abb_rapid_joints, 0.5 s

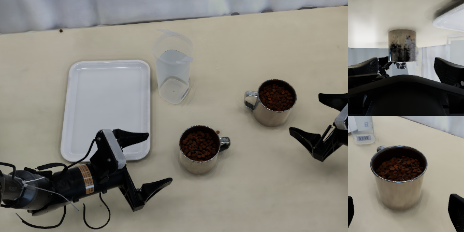R joints -34 118 -44 -85 -63 21, 384 -319 83, 68 60 -43, 67 -74 2, 100. L joints -21 121 -40 52 -61 -11, 317 10 79, 35 -87 -34, 93 37 1, 100. Camera 6 -8 836, 47 -4 -88, -9 -100 -1
T_ROB_R: MoveAbsJ [-33.7,118.5,-44.5,-84.7,-62.5,21.1], vmax, fine, tool0;
T_ROB_R: g_MoveTo 99.8;
T_ROB_L: MoveAbsJ [-21.4,120.9,-39.6,52.2,-61.2,-11.5], vmax, fine, tool0;
T_ROB_L: g_MoveTo 99.8;

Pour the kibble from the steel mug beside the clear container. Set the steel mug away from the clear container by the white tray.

T_ROB_R: MoveAbsJ [-32.9,122.1,-48.4,-86.9,-65.1,21.8], vmax, fine, tool0;
T_ROB_L: MoveAbsJ [-22.9,125.8,-45.9,55.1,-62.8,-13.6], vmax, fine, tool0;
